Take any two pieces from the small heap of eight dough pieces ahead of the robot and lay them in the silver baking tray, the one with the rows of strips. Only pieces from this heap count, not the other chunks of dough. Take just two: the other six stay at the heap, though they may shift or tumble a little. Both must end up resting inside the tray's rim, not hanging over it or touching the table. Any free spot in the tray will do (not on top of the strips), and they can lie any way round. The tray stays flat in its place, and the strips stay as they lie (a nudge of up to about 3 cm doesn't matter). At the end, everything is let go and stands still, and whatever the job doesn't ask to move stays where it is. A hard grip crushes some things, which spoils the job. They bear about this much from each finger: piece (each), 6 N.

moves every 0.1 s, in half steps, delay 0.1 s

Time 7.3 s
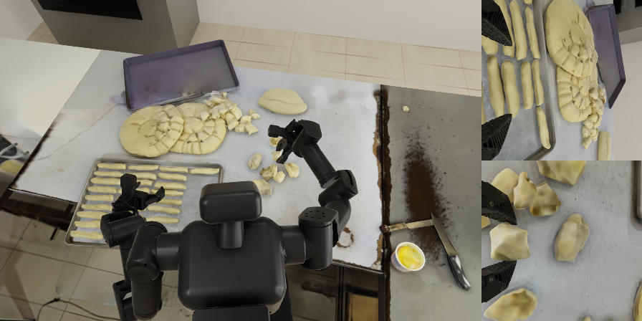C559 R536809439466594501504501600054e577738356 L400777391517560578598501478095e412764271

R503462505
R503462505
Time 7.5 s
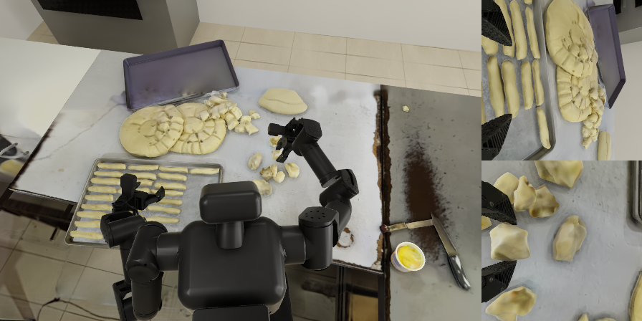C559 R536806439466594500504501600054e578737356 L400777391517560578598501478095e412764271

R503472505
R503486505
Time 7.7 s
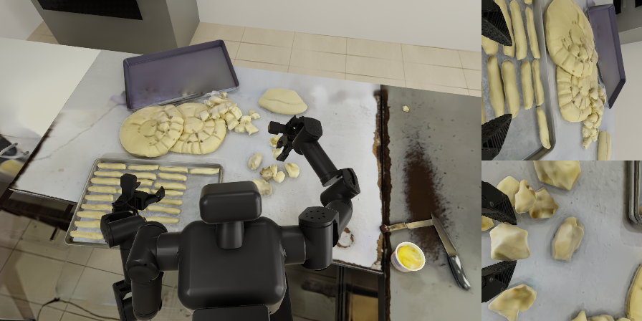C559 R536803439466594501504501600054e579737356 L400777391517560578598501478095e412764271

R503494505
R502494504
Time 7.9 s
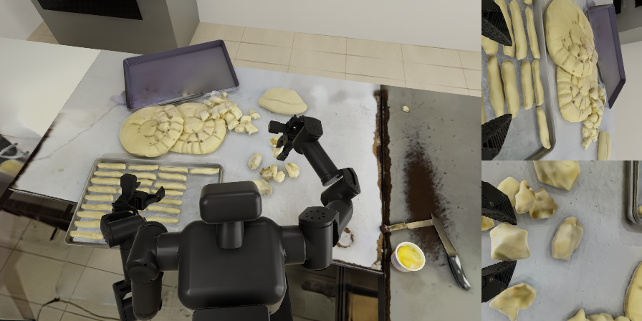C559 R536803439466594501504501600054e579737356 L400777391517560578598501478095e412764271

R502494504
R502494504
R500496503
hold
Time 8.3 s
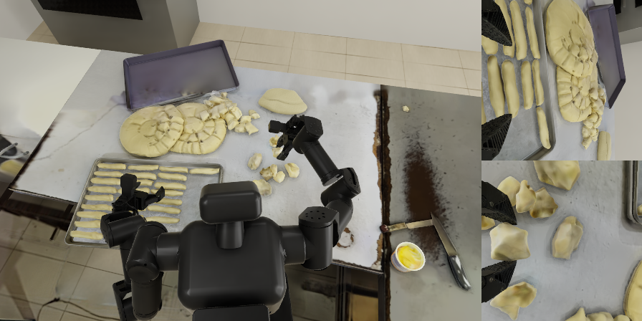C559 R536802440466594501504500600054e579736356 L400777391517560578598501478095e412764271

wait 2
R482496503502498501500e496500502
R429490504503498508500e484500510
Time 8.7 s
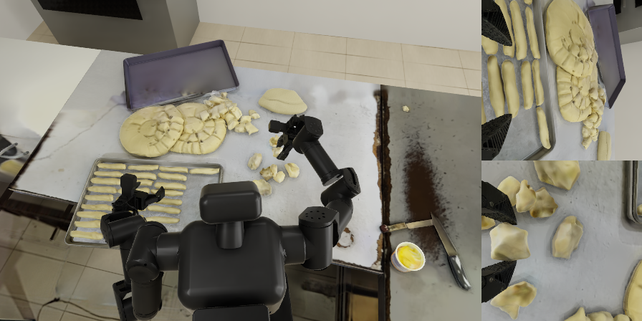C559 R536802440466594501505500600054e579736356 L400777391517560578598501478095e412764271

R357480502507494517500e466502518
R294470486509490524500e449502524
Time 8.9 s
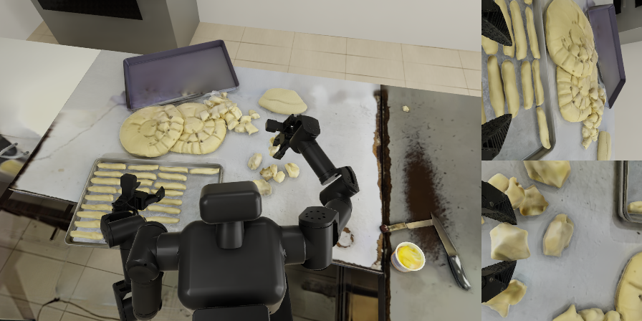C559 R528801441462593503505499600054e577736357 L400777391517560578598501478095e412764271

R252462461506488527500e435500531
R232460424501484523500e423496536
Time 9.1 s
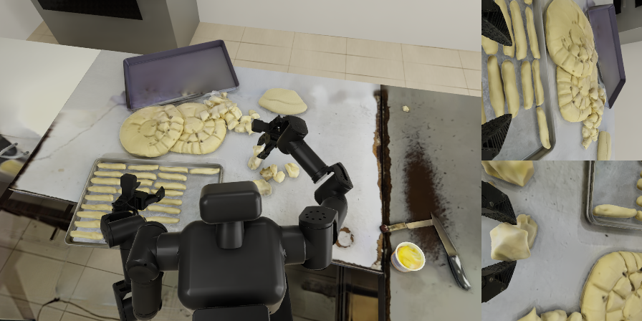C559 R506798439454589505503496600054e572737360 L400777391517560578598501478095e412764271

R233462382498480517500e413490535
R255470340496476507500e410484533
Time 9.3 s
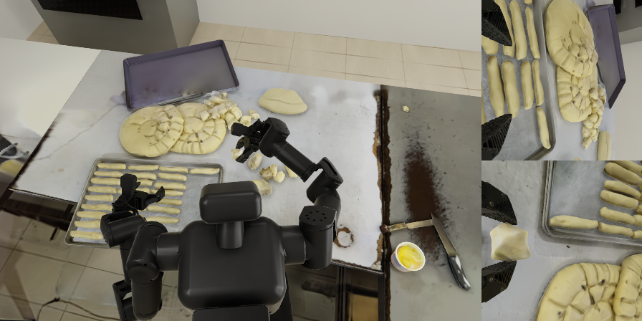C559 R479794431447585503499497600054e564736363 L400777391517560578598501478095e412764271

R299486310495474496500e410480530
R348500294498470487500e412478524
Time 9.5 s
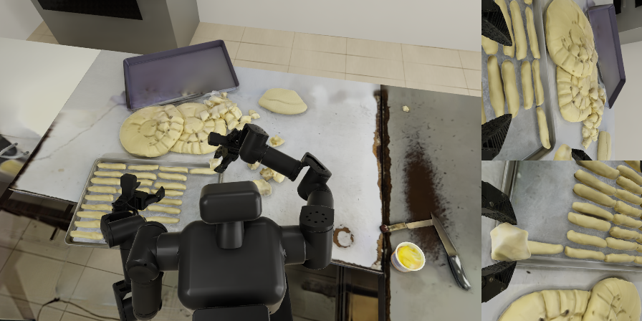C559 R457792414446584497493499600054e555735366 L400777391517560578598501478095e412764271

R402514297500468482500e418476518
R450524318504470477500e427476513
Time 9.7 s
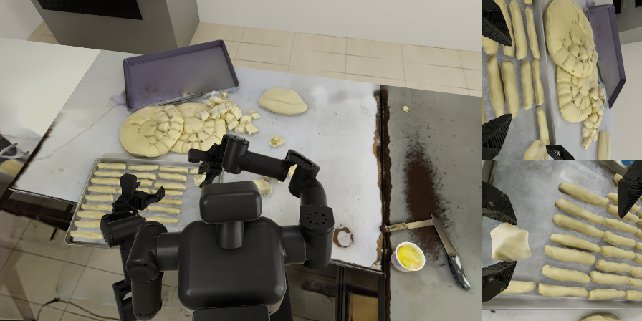C559 R443793393451587491483500599054e547732369 L400777391517560578598501478095e412764271

R486526352508472475500e438478510
R504520392507476480500e454484504
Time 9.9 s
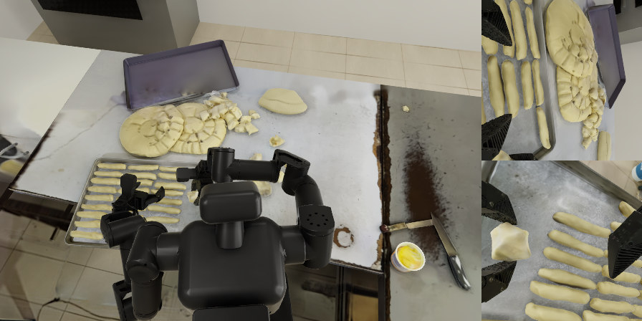C559 R440796376460591488474501597054e540730370 L400777391517560578598501478095e412764271

R509514436506486487500e472490502
R504506474502494494500e489496501
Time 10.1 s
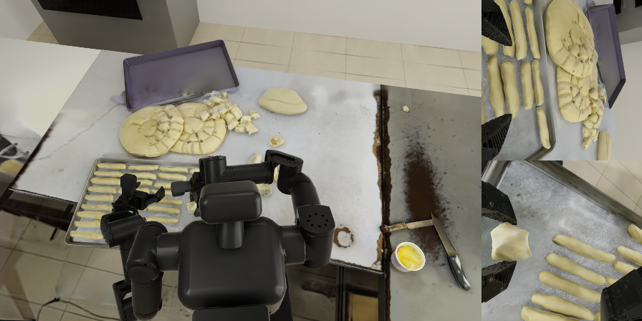C559 R441797367466593488467500595054e536729370 L400777391517560578598501478095e412764271

R501502493
hold
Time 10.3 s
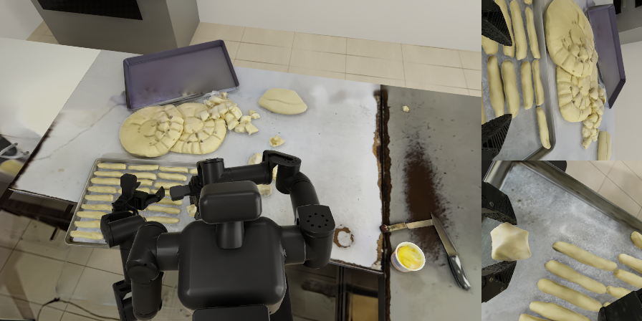C559 R441798365468594488466500594054e535729370 L400777391517560578598501478095e412764271

hold
hold
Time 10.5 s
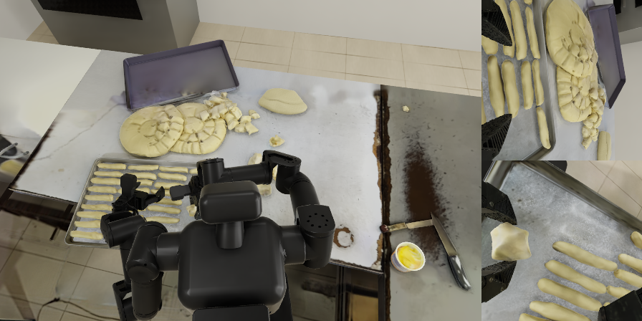C559 R441798365468594488466500594054e535729370 L400777391517560578598501478095e412764271

R498514499
R498526499
R501532498
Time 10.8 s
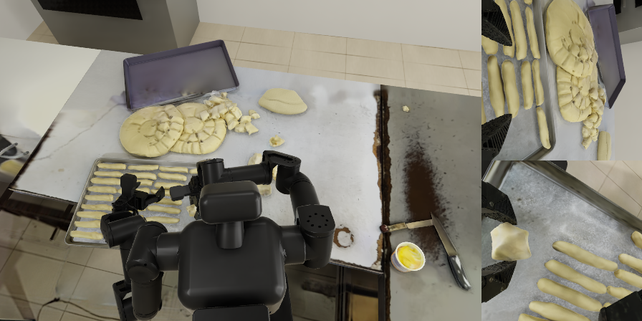C559 R441799365468594488465500594054e535729370 L400777391517560578598501478095e412764271

R503534497
R501534498
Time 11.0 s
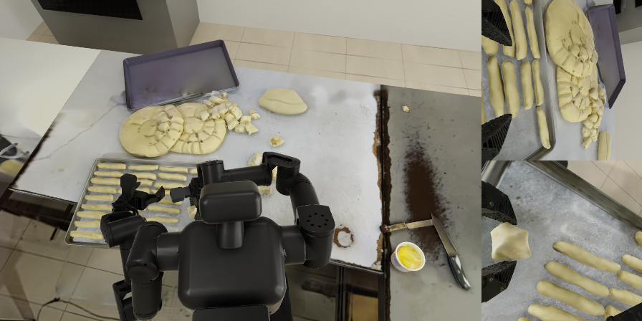C559 R440802365468594488465500594054e535730369 L400777391517560578598501478095e412764271

R503534497
R501528498e504498501
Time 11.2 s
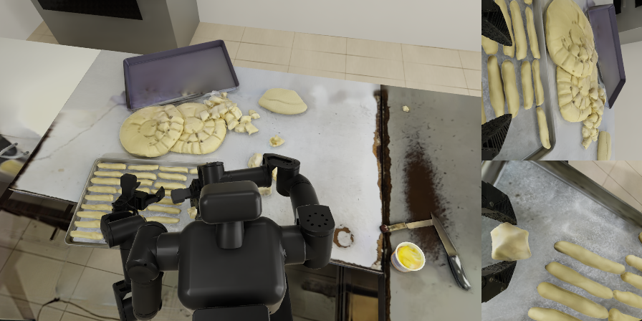C559 R440805365468594488465500594054e535731369 L400777391517560578598501478095e412764271

R503528500e503496503
R505528504
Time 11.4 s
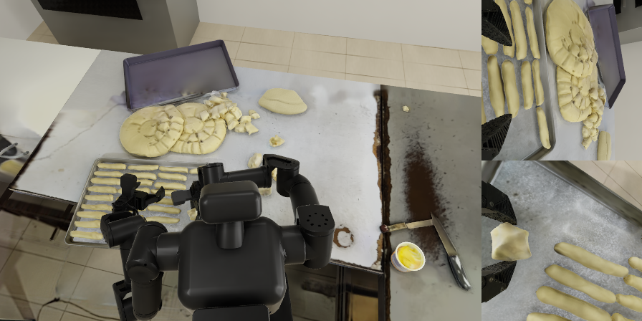C559 R440808364468594488465500594054e535731369 L400777391517560578598501478095e412764271

R504520501
R503514500
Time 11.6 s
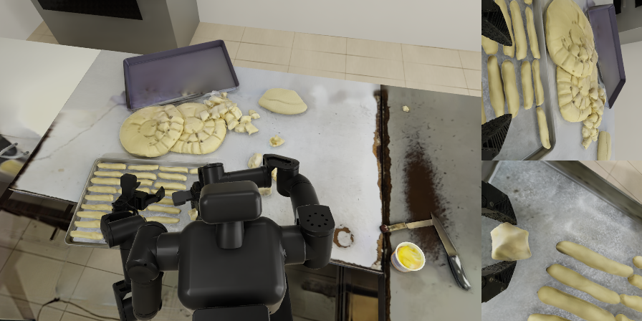C559 R440810365468594488465500594054e536731369 L400777391517560578598501478095e412764271

R502512501
R503510500500502500514
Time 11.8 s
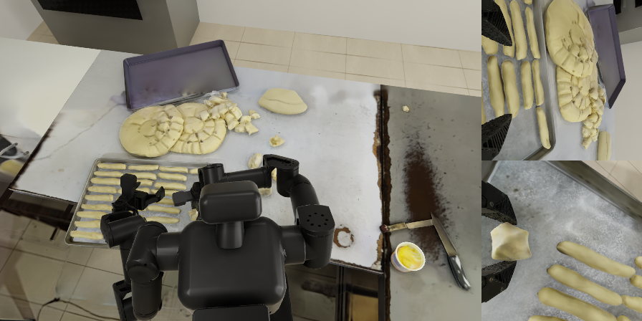C559 R440811365468594488465500594054e536732369 L400777391517560578598501478095e412764271

R501506498500502500514
R501502498500500500511e502492504
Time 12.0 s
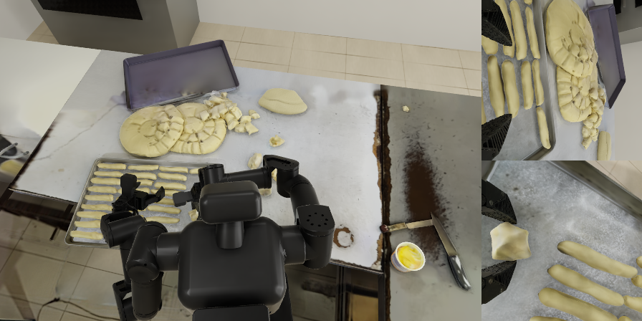C559 R441812365468594488466500594059e536732368 L400777391517560578598501478095e412764271

R500500500500500500505e502488507
R505488504
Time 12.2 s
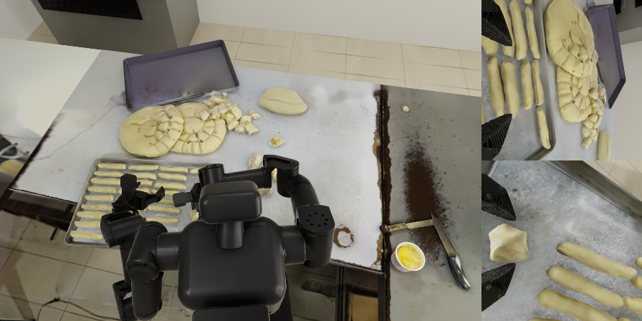C559 R440812364468594488466500594066e536731369 L400777391517560578598501478095e412764271

R507478504
R504468501
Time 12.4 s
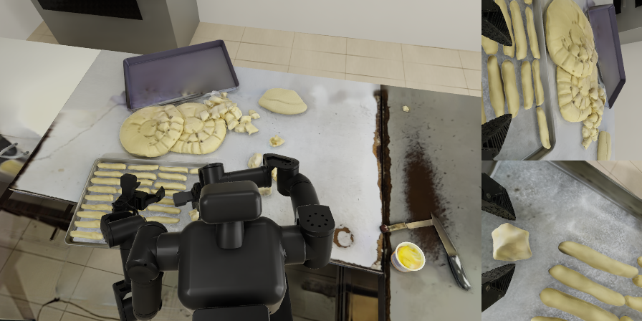C559 R441810365468594488466500594067e536730369 L400777391517560578598501478095e412764271

R506468502
R504468501
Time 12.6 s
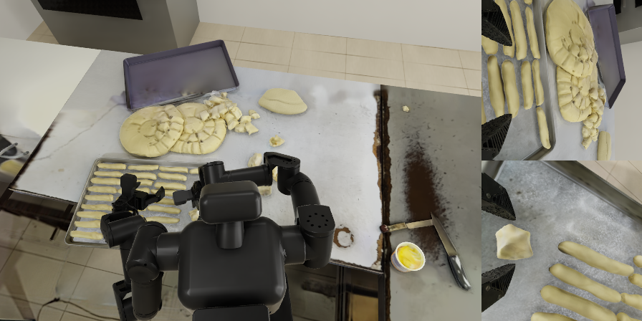C559 R442808365468594488466500594067e536729370 L400777391517560578598501478095e412764271

R504470501
R504470501
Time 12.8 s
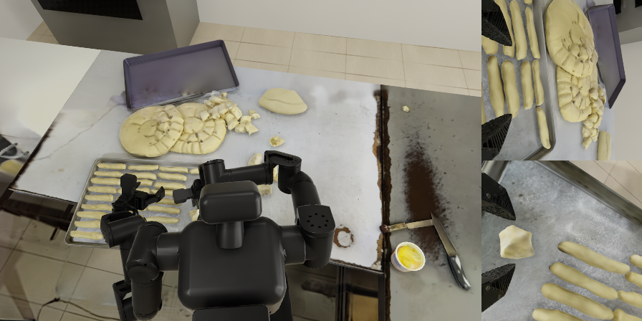C559 R442805365468594488466500594067e537728371 L400777391517560578598501478095e412764271

R506468502e508468515
R504476501e505468515
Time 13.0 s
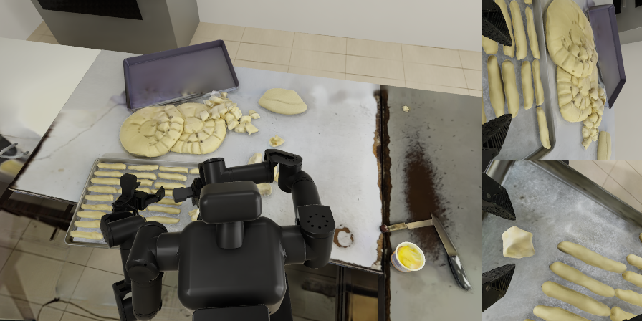C559 R443802365468594488466501594067e537727371 L400777391517560578598501478095e412764271

R501488508
hold
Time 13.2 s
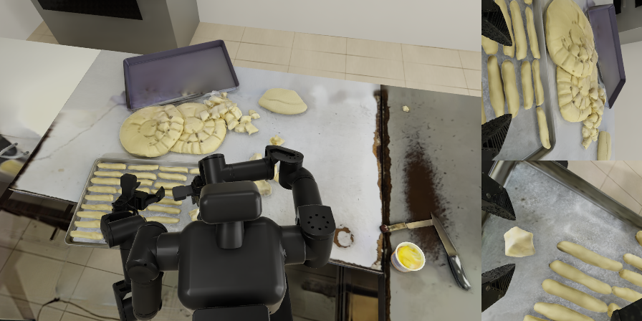C559 R443799366468594488466500594067e537724373 L400777391517560578598501478095e412764271

hold
hold
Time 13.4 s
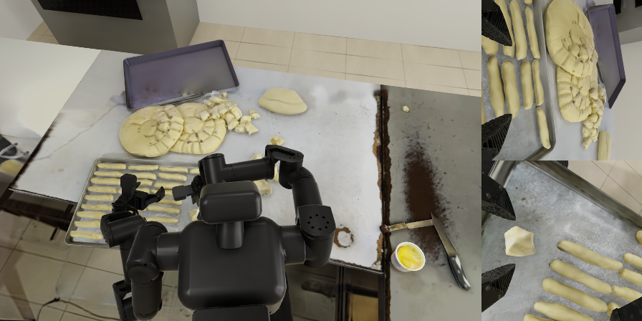C559 R443799366468594489466500594067e537724373 L400777391517560578598501478095e412764271

hold
hold
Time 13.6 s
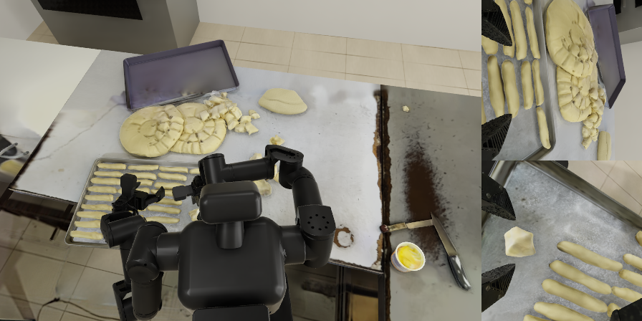C559 R443799365468594488466500594067e537723373 L400777391517560578598501478095e412764271

hold
hold
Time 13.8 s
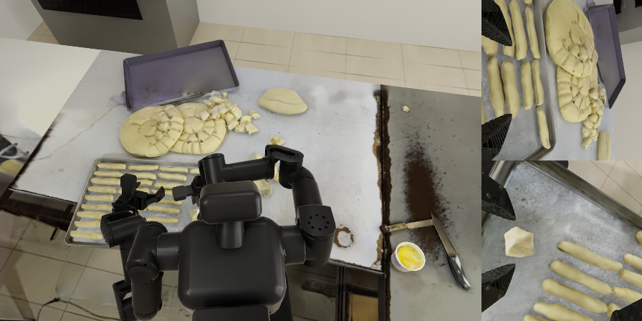C559 R443799365468594488466500594067e537723373 L400777391517560578598501478095e412764271

R501502498e503500500
R498504496499500502500e504500501
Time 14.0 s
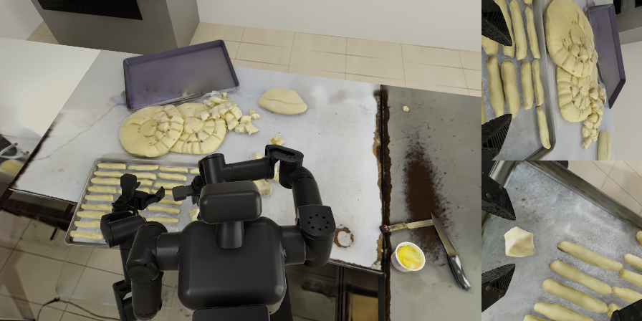C559 R443800365468594488466500594067e537723373 L400777391517560578598501478095e412764271

R497506492496500502500e504498501
R494510489495502503500e504496501
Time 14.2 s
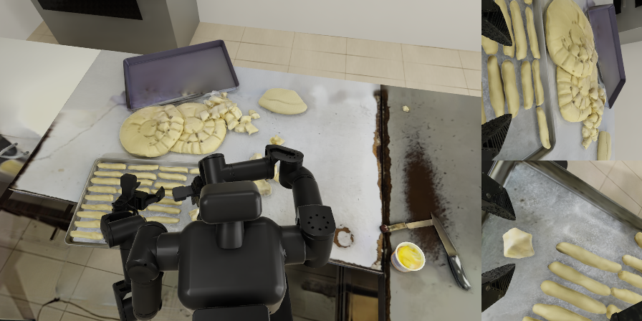C559 R442800364467594487466501594067e538723373 L400777391517560578598501478095e412764271

R492512488493504505500e505494504
R491514486490506505500e505492504
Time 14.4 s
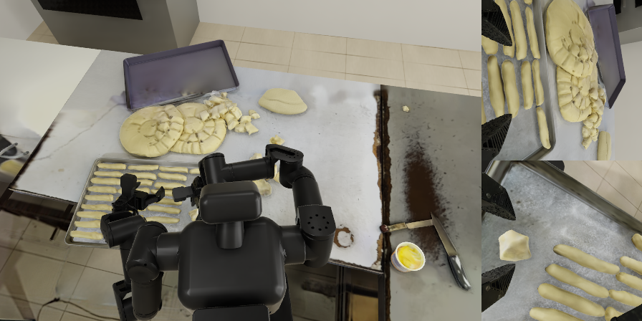C559 R441801363466593485466503594067e538723373 L400777391517560578598501478095e412764271

R488514489489508506500e505492504
R484514491488512508500e505490504
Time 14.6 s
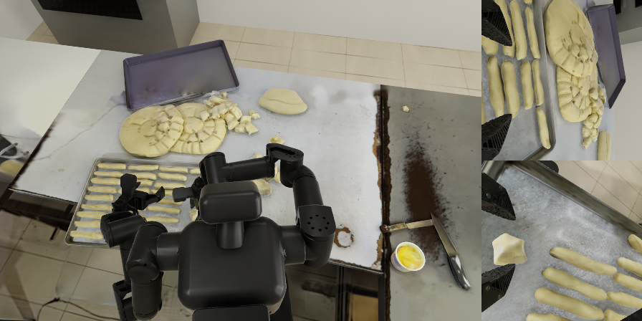C559 R440802361463591482468506595067e538722373 L400777391517560578598501478095e412764271

R481512497488516508500e505488504
R479510506488520508500e505488504
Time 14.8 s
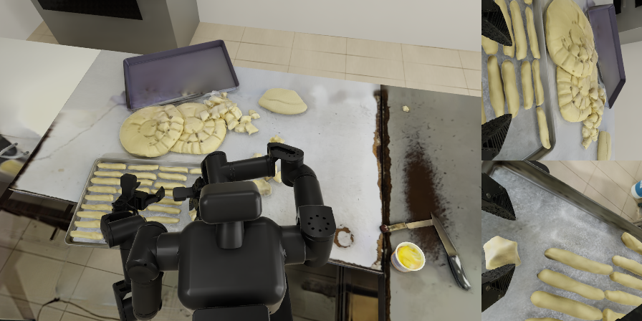C559 R437803359459589480473509596067e539721374 L400777391517560578598501478095e412764271

R474508514486526509500e506488505
R475506529486534509500e506486505
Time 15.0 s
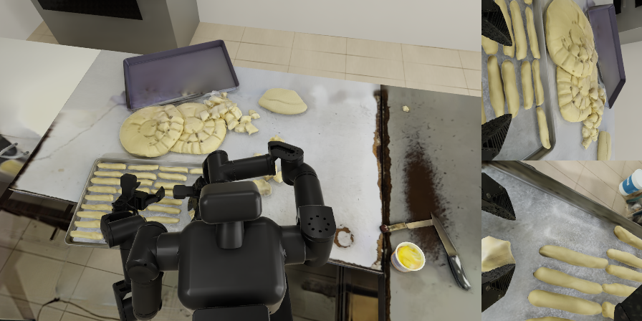C559 R434804359454586478480514597067e539720374 L400777391517560578598501478095e412764271

R475506547488540508500e508484507
R477504568488546508500e506484505
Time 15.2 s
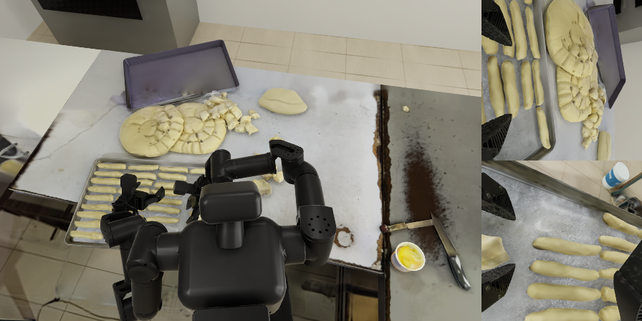C559 R431804362448583480492519598067e540719375 L400777391517560578598501478095e412764271

R481504588489552506500e509484505
R493506611493558505500e509484505
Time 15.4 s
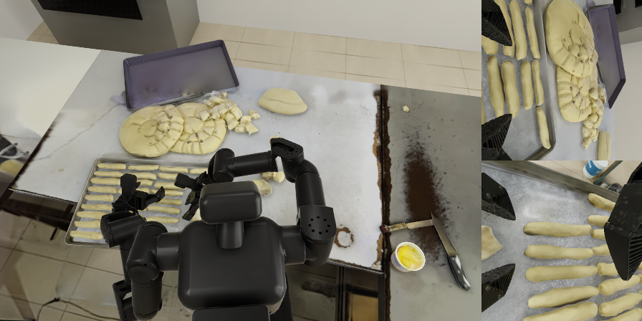C559 R428804369442580486509524597067e540717375 L400777391517560578598501478095e412764271

R505508630496562502500e509484505
R525512647496566499500e509482505
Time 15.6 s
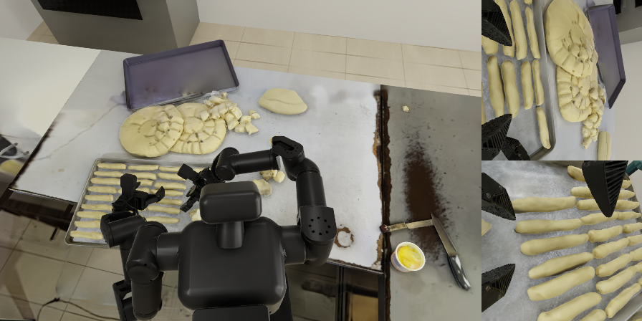C559 R427804381439579497529527592067e541716376 L400777391517560578598501478095e412764271

R543512663497572497500e509482505
R568514671498576493500e509482505
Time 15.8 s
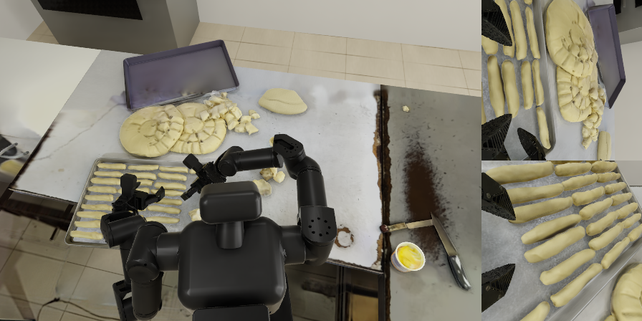C559 R429805396440579510552529581067e542714376 L400777391517560578598501478095e412764271

R592514674499578492500e509482505
R614512670502578489500e510482504
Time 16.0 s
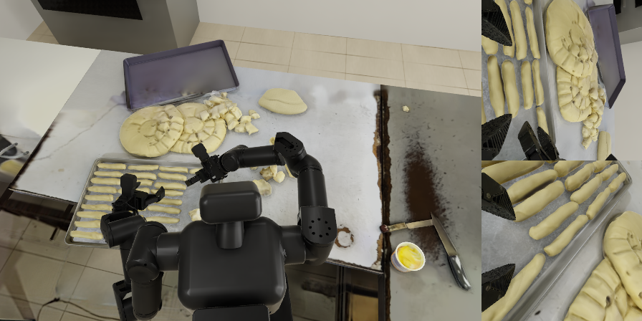C559 R437806414447581526573528563067e543712377 L400777391517560578598501478095e412764271

R639514663500578484500e510484504
R661512650499578483500e510484504
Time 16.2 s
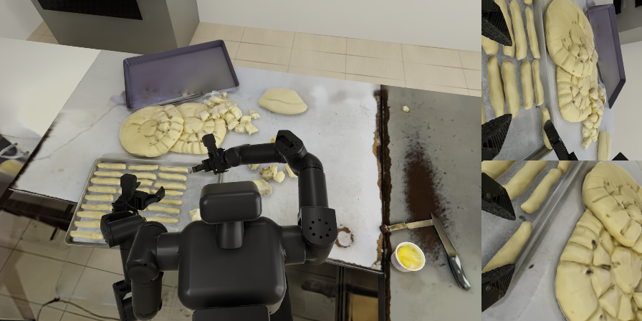C559 R443806425454582535584526548067e543711377 L400777391517560578598501478095e412764271

R500500500500500500500
R500500500500500500500
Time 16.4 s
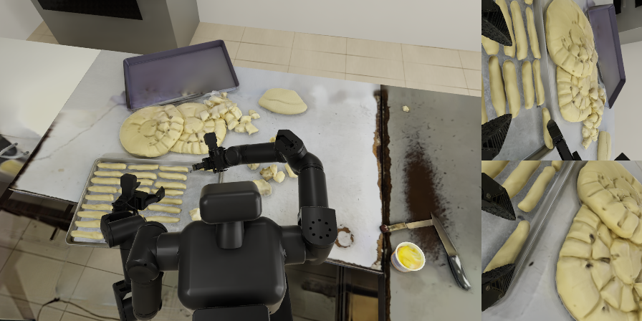C559 R443806426455582535585529544067e543710377 L400777391517560578598501478095e412764271

R524506524494520498500
R506500511496510502500
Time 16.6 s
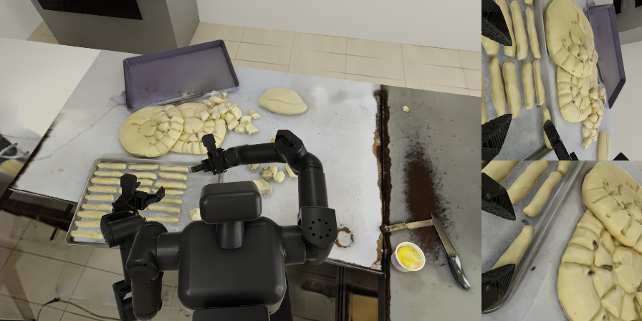C559 R444806426456582536586528542067e543710377 L400777391517560578598501478095e412764271

R497500497
hold
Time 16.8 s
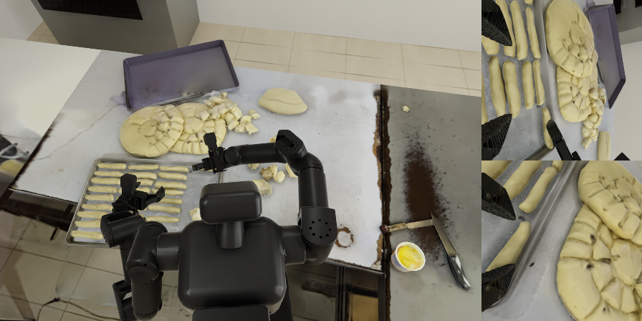C559 R445806427457583536587528539067e543711377 L400777391517560578598501478095e412764271

hold
R498500496
